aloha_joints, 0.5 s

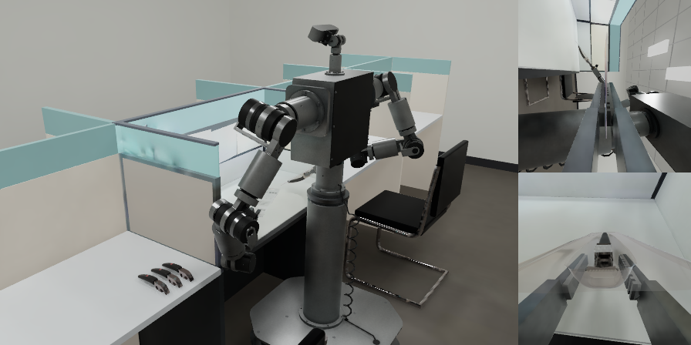R joints 67 -82 67 98 -38 -26 -134, 321 -408 104, 80 8 -59, 9 -100 -1, 34. L joints 74 58 12 -57 -26 -75 -92, 200 193 145, 24 -96 17, 0 17 98, 2. Camera -761 1504 906, 55 -76 -34, -81 -59 0
[1.286, 1.010, 0.201, -0.998, -0.455, -1.308, -1.606, 0.03, 1.167, -1.426, 1.171, 1.717, -0.667, -0.455, -2.343, 0.43]

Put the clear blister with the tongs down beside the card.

[1.283, 1.103, 0.112, -0.967, -0.449, -1.160, -1.573, 0.00, 1.165, -1.427, 1.174, 1.717, -0.667, -0.455, -2.343, 0.00]
